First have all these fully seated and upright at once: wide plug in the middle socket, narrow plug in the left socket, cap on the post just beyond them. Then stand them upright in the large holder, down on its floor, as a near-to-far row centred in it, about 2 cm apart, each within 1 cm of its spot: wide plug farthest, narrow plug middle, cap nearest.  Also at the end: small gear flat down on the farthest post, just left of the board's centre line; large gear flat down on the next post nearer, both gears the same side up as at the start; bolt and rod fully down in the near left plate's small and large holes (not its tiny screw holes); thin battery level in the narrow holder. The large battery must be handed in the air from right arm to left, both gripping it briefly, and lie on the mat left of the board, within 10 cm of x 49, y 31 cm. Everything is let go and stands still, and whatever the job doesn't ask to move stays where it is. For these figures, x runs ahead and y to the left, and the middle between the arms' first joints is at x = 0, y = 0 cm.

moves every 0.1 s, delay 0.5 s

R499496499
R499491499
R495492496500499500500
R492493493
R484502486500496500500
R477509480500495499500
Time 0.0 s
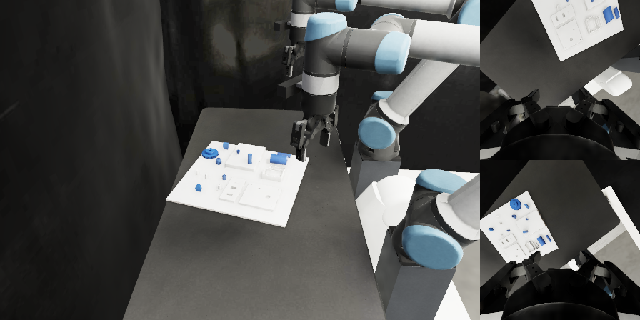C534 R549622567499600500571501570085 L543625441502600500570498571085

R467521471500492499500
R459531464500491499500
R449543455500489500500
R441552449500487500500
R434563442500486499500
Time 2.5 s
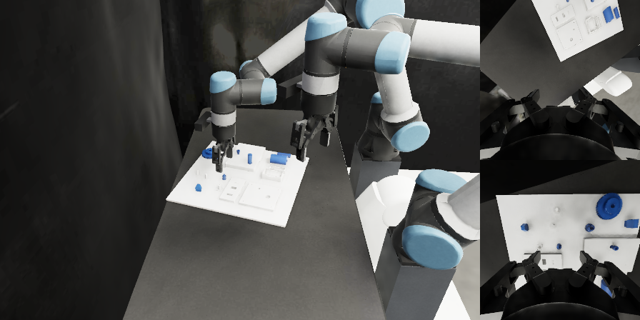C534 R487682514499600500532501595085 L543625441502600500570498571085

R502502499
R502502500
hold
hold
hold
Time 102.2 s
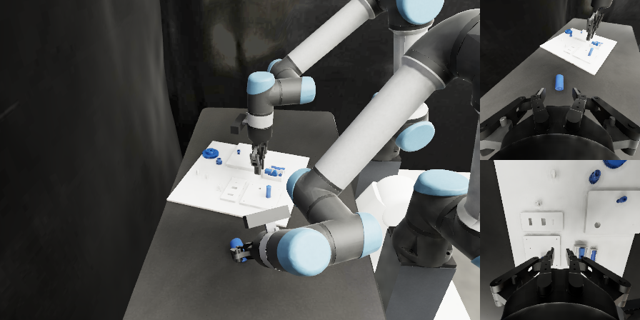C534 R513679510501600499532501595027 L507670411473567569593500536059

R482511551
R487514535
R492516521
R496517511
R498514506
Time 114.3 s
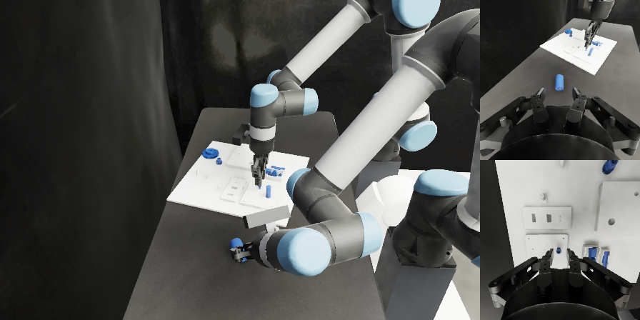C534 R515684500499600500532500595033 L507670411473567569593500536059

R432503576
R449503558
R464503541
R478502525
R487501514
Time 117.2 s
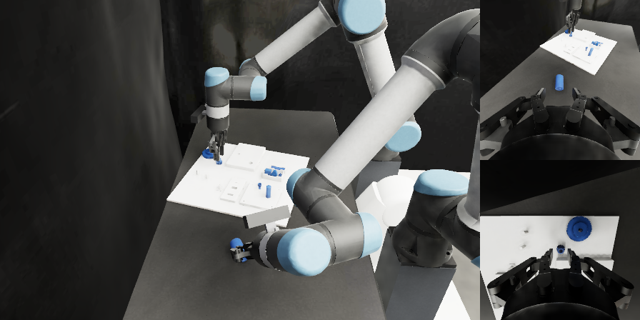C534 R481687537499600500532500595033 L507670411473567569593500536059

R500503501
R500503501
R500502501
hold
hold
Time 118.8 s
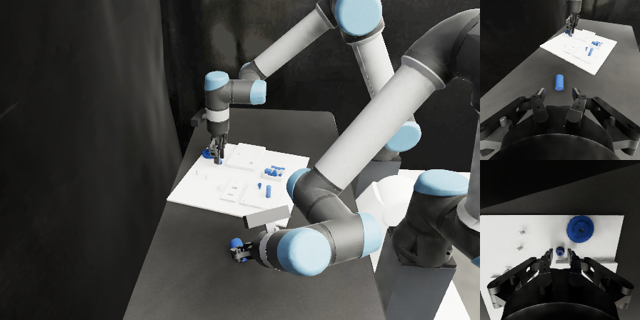C534 R481690537500600500532500595023 L507670411473567569593500536059

R479485480
R467485467
R456487456
R450489449
R457493455
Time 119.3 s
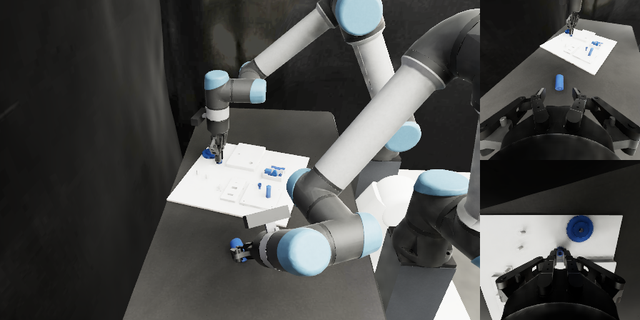C534 R481688537500600500532500595014 L507670411473567569593500536059

R466497463
R478499475
R488500485
R494501491
R497501495
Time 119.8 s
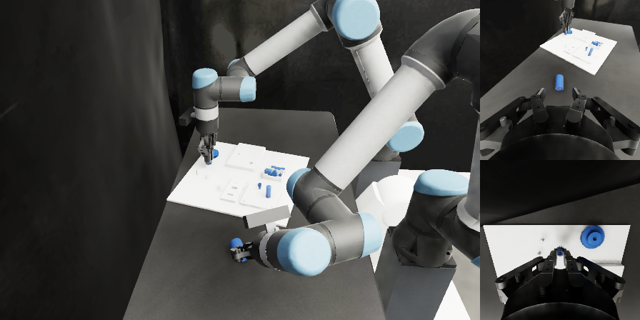C534 R470684526500600500532500595014 L507670411473567569593500536059

R499501497
R500501497
R500501498
hold
hold
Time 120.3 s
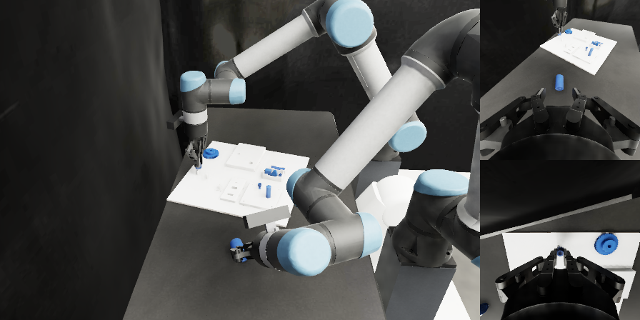C534 R464684521500600500532500595014 L507670411473567569593500536059

hold
hold
hold
hold
R500501500499500501490
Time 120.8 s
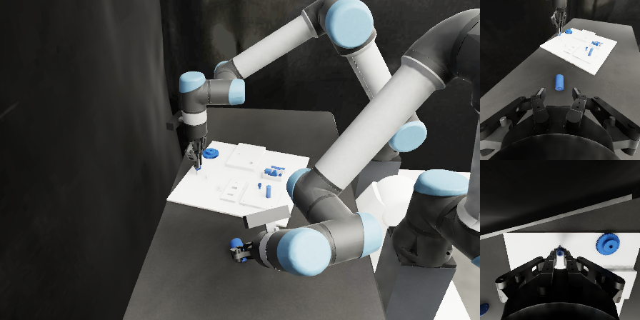C534 R464684520500600500532500595014 L507670411473567569593500536059

R500502500
R500503500
R500503501
R500503501
R500503501
R501504501
R501504501
R500505501
R500504501
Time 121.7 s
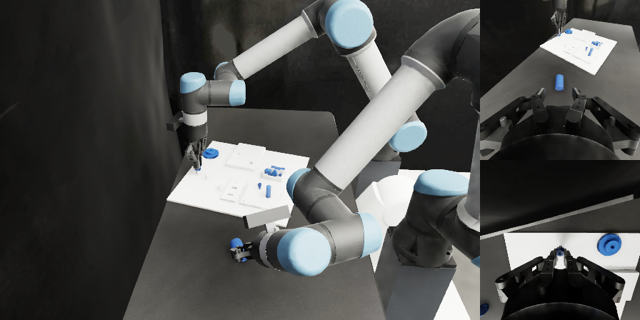C534 R464685520499600499532501595014 L507670411473567569593500536059

R500503501
R500502501
R500502501
hold
hold
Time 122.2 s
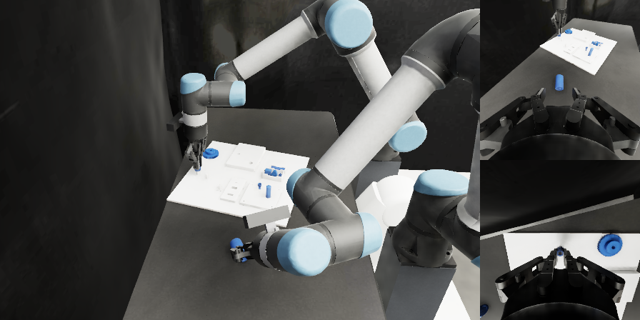C534 R464685520499600499532501595014 L507670411473567569593500536059

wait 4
R501502500
R501504500
R501507500
R501508500
R501510500
R501510500
R501509500
R500508500
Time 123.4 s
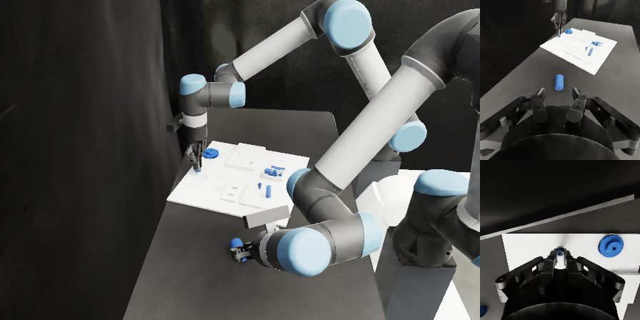C534 R464686520499600499532501595014 L507670411473567569593500536059

R500505500
R500504500
hold
hold
R500500500500500500514
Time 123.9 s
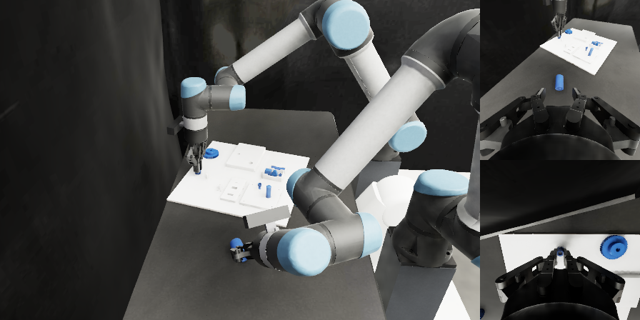C534 R464689520499600499532501595014 L507670411473567569593500536059

R500500500500500500512
R500500500500500500512
R500500500500500500512
R500497500500500500509
R500494500
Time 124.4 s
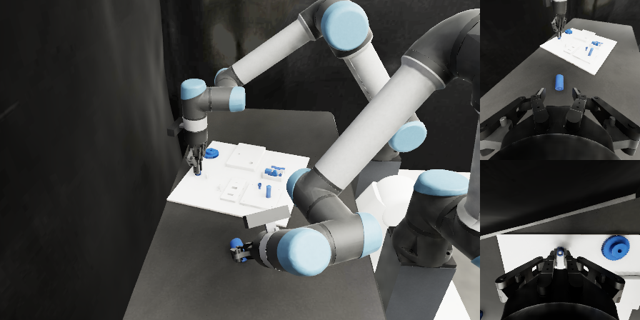C534 R464690520499600499532501595014 L507670411473567569593500536059

R500488500
R500482500
R501481507500500501512
R502481513500500501512
R508484538500500501524
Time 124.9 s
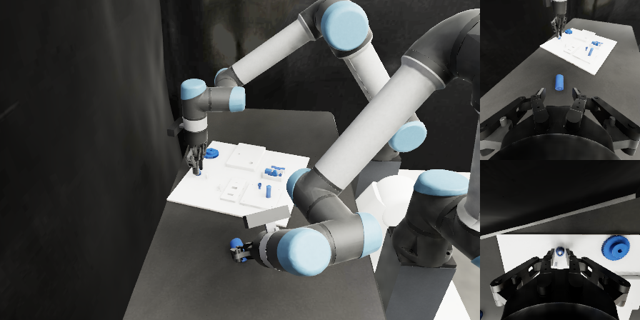C534 R464690520499600499532501595026 L507670411473567569593500536059

R515487560501500500524
R520490580501500500516
R524493592501500500512
R521495581
R517497565
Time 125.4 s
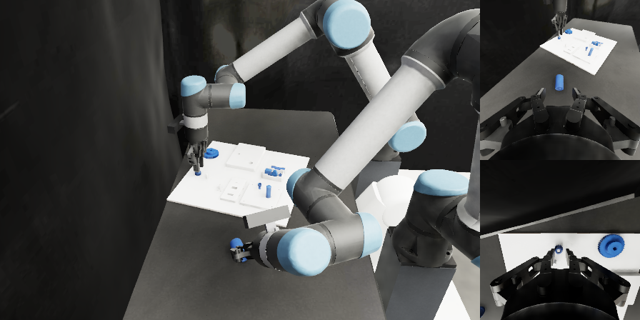C534 R465687522500600499532501595034 L507670411473567569593500536059

R511497543
R506497525
R503496513
R501496507
R500496503
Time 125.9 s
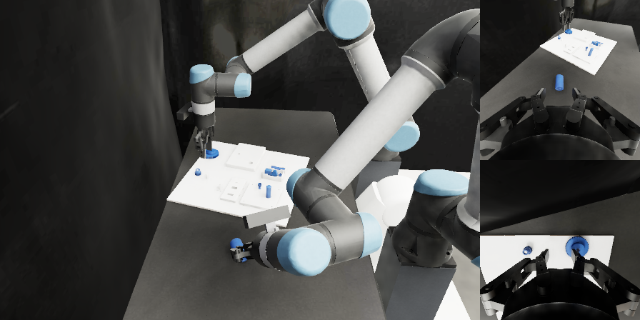C534 R471686545500600500532500595050 L507670411473567569593500536059

R499496500
R499497499
R499499498
R499500498
R499500498
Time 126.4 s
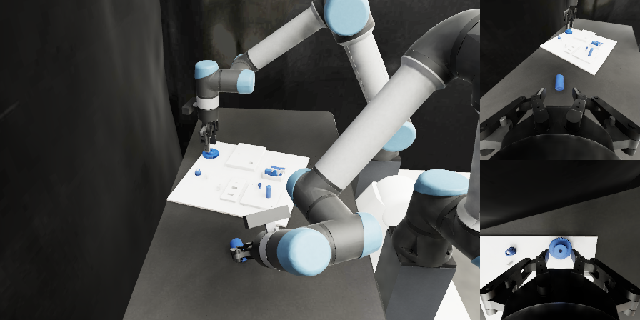C534 R473686552500600500532500595050 L507670411473567569593500536059

R499500498
R499501498
hold
hold
hold
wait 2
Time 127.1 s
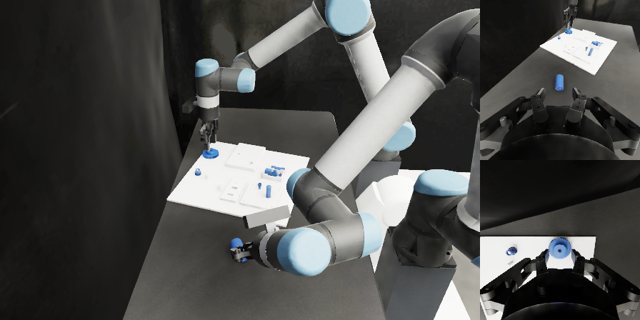C534 R472685552500600500532500595050 L507670411473567569593500536059

hold
hold
hold
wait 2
R502506501
R503513501
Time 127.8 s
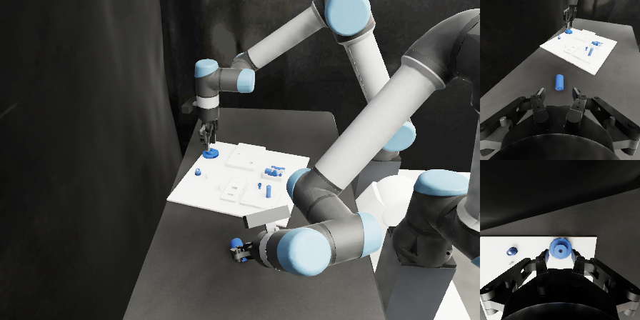C534 R472685552500600500532500595050 L507670411473567569593500536059

R502516501
R501516501
R501512501
R500508501
R501505501
R501503501
R501502501
R501502501
hold
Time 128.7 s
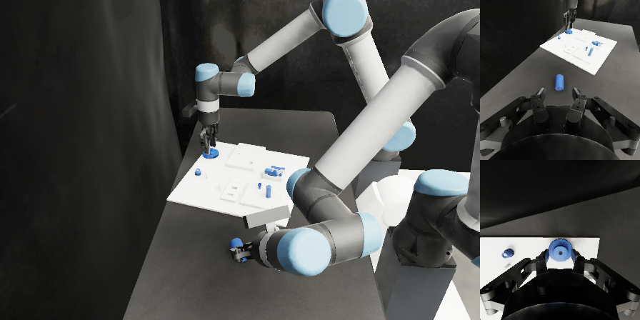C534 R472689552500600500532500595050 L507670411473567569593500536059

hold
hold
hold
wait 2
R500499500500500500460
R500500500500500500460
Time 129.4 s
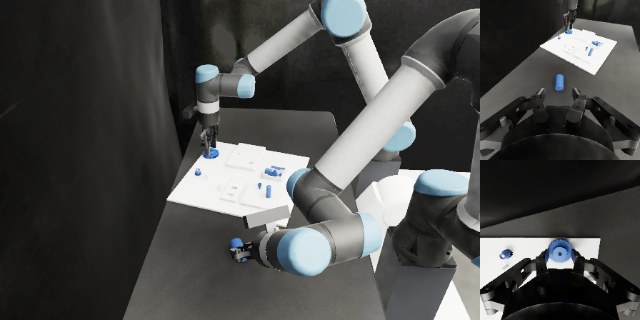C534 R473690552500600500532500595050 L507670411473567569593500536059

R500500500500500500460
hold
R500495500500500500461
R500490500500500500469
R500487496500500500469
R499484491500500500469
R498483472
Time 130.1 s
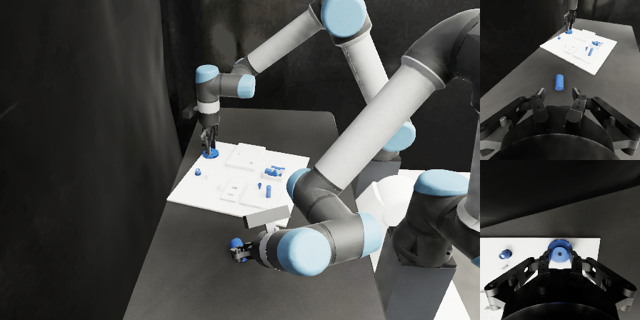C534 R473690552500600500532500595031 L507670411473567569593500536059

R498482454
R497483430
R497484412
R497486407
R497490407
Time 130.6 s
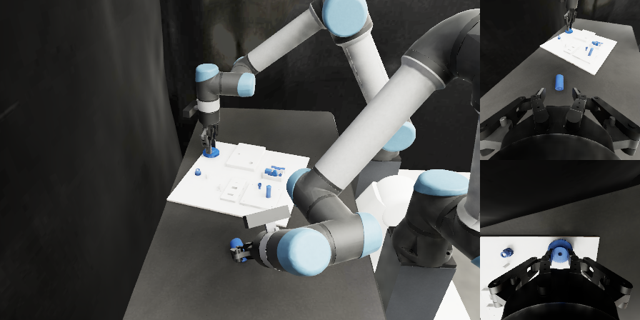C534 R473688551501600500532500595031 L507670411473567569593500536059

R498495426
R498499444
R499501464
R499501479
R499500488
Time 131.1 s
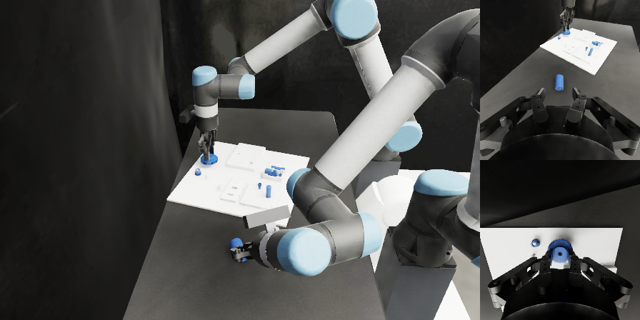C534 R472684528500600500532500595031 L507670411473567569593500536059

R499499494
R499499496
R499499498
hold
hold
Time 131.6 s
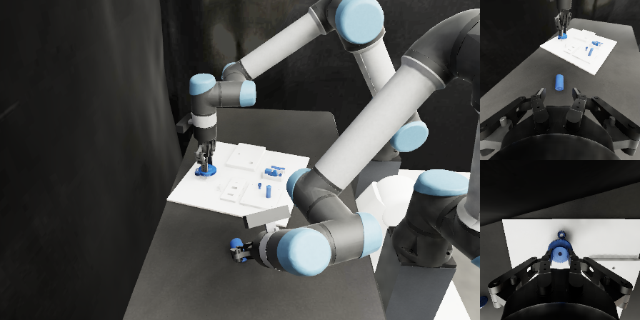C534 R472684515500600500532500595031 L507670411473567569593500536059

hold
hold
R500501501
R500501500501500499490
R500502500
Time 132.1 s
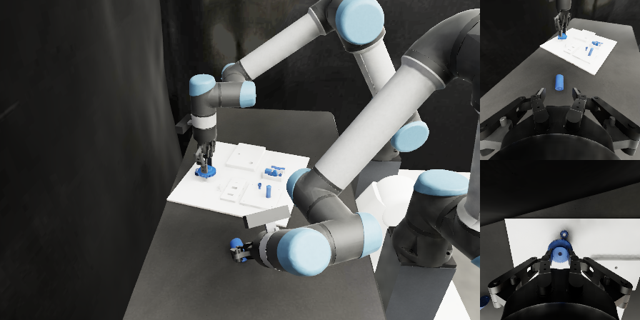C534 R472684514500600500532500595031 L507670411473567569593500536059

R500503500
R500503500
R500503500
R500503500
R500503500
R500503500
R499504500
R500503500
R500503500
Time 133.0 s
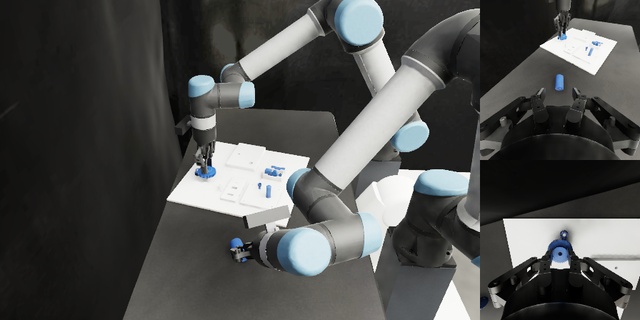C534 R472685514501600501532499595031 L507670411473567569593500536059

hold
hold
hold
hold
R501503500
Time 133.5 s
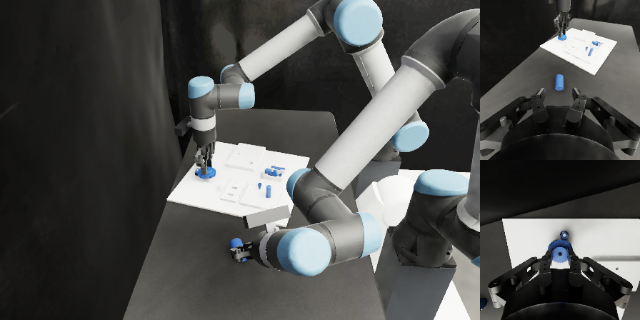C534 R472686514501600501532499595031 L507670411473567569593500536059

R501505500
R501507500
R501509500
R501510500
R501510500
R500509500
R500508500
R500506500
R500504500
